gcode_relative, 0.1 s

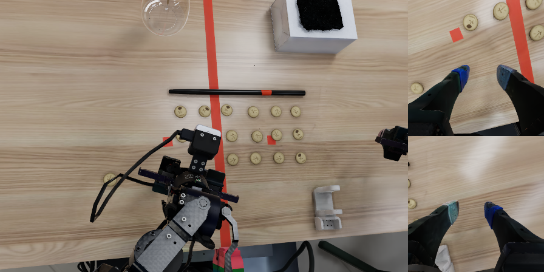R 275 -330 91, 48 -11 -87, -24 -97 0, 33. L 229 74 44, 39 -14 -91, -32 -95 1, 39. Camera 151 201 701, 20 -24 -95, -6 -97 23

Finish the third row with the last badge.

T1 G91 G1 X0.0 Y0.0 Z0.0 A0.0 B0.0 C0.0 S32.9
T2 G91 G1 X-3.0 Y13.9 Z1.4 A0.2 B-0.3 C2.0 S39.3
